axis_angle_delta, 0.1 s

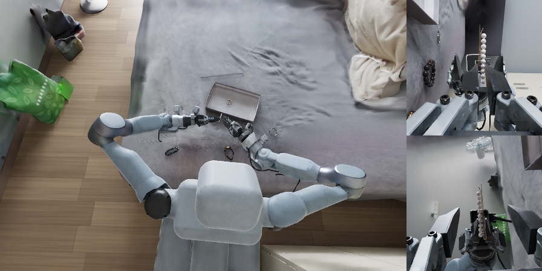R 461 -19 142, 67 75 -1, -1 0 -100, 54. L 456 13 144, 15 -99 0, 0 0 100, 8. Camera -19 60 1149, 35 2 -94, 9 -100 1

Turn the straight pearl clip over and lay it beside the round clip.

right position: 0.2 -0.1 0.2; rotation: -0.21 -0.78 -0.59 0.4; gripper: 5.4
left position: 0.1 0.0 0.2; rotation: -0.42 -0.81 0.41 0.2; gripper: 0.3
